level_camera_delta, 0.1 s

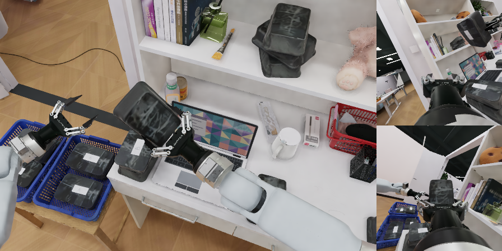R -93 636 460, -72 -2 69, 64 -41 65, 101. L -321 749 592, 73 -7 68, 63 44 -64, 81. Camera 1003, 0 82 57, 100 0 0

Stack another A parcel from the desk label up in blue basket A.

R489496504503495501459 L502497501499502497501
